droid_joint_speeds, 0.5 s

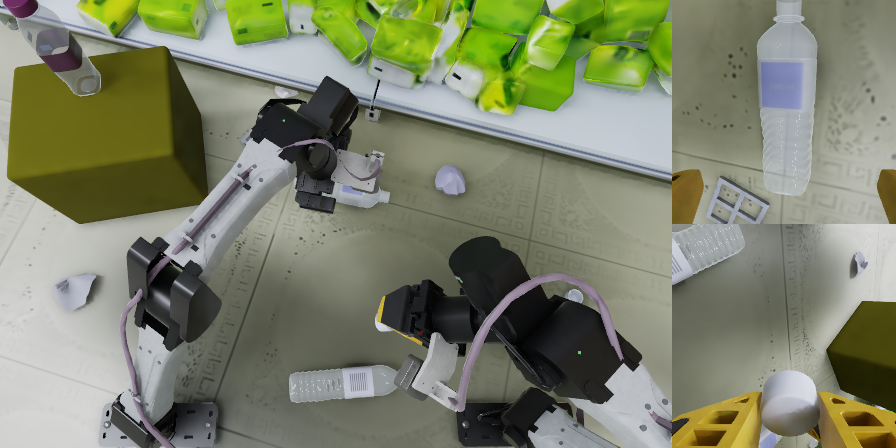R joints 41 60 64 -56 -29 -112, 145 -74 256, 8 72 -69, 25 66 71, 26. L joints -35 132 129 -70 4 69, 419 7 142, 21 -23 -95, -94 21 -26, 89. Camera 58 -1 893, 34 0 -94, 0 -100 0

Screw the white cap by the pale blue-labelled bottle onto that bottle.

[0.00, 0.00, 0.00, 0.00, 0.00, 0.01, 0.85, 0.00, 0.02, 0.00, 0.00, -0.01, 0.00, 0.04]
